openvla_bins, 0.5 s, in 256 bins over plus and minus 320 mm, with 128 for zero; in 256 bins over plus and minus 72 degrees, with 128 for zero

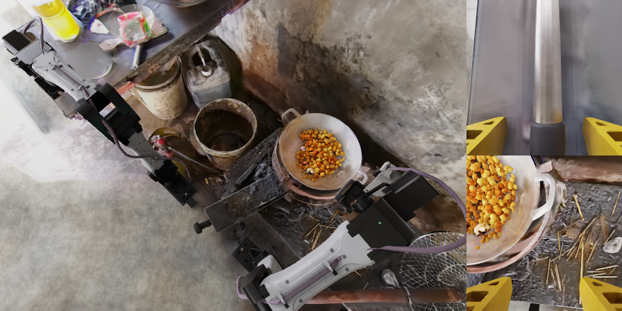R 312 109 599, 33 -1 94, 75 61 -26, 48. L -568 -234 820, -35 3 94, 67 -69 27, 55. Camera 907, 0 -37 -93

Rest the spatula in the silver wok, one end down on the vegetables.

128 128 128 128 128 128 132 128 128 128 128 128 128 153
